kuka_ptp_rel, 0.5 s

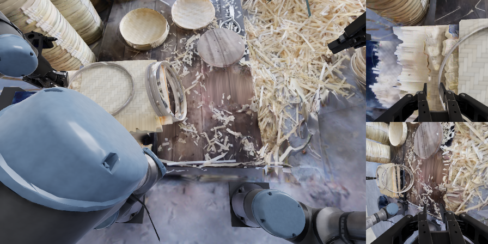R joints -112 -102 -77 -111 122 -35, 462 -429 418, -8 60 -80, 10 -79 -60, 31. L joints -45 -85 -114 -71 95 38, 384 482 276, -5 6 -100, 13 -99 -7, 32. Camera 68 6 821, 34 3 -94, 3 -100 -2

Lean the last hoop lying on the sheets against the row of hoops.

R: GRIP(31.7)
L: PTP_REL {A1 -0.13, A2 0.09, A3 -0.08, A4 0.06, A5 0.05, A6 -0.13}
L: GRIP(28.7)
